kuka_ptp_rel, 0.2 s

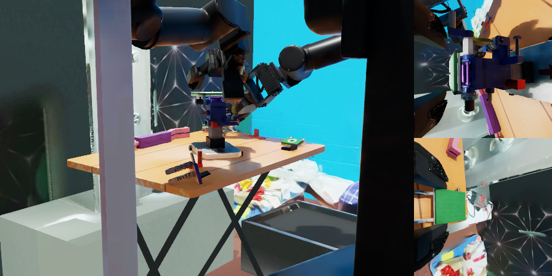R joints -33 -34 58 -78 -63 15 -29, 585 -173 24, 77 10 -63, 13 -99 1, 64. L joints -36 40 -75 -123 -113 -21 -58, 422 -16 164, 76 -34 -55, 41 91 1, 76. Camera -696 858 311, 78 -60 -20, -61 -79 0

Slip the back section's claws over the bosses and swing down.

R: PTP_REL {A1 0.31, A2 -4.92, A3 -0.84, A4 -7.82, A5 -2.55, A6 2.29, A7 -0.13}
R: GRIP(23.0)
L: PTP_REL {A1 -4.77, A2 2.80, A3 2.00, A4 -3.06, A5 8.49, A6 -6.61, A7 4.64}
L: GRIP(76.7)
